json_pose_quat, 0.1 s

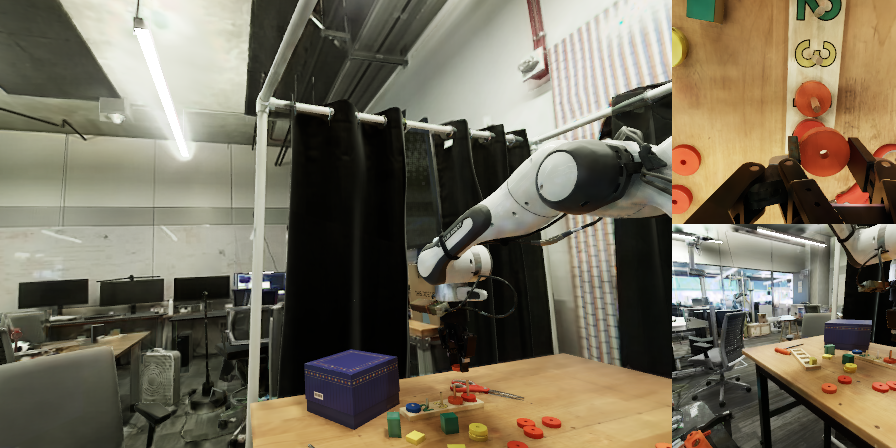R 671 -150 103, 0 1 -100, 99 -14 0, 36. Camera -44 499 369, 91 -40 14, -40 -92 -5
{"arm": {"position": [0.671, -0.150, 0.103], "rotation": [0.006, -0.754, -0.656, -0.004], "gripper": 0.036}}

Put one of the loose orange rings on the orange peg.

{"arm": {"position": [0.673, -0.140, 0.097], "rotation": [0.005, -0.755, -0.655, -0.001], "gripper": 0.000}}
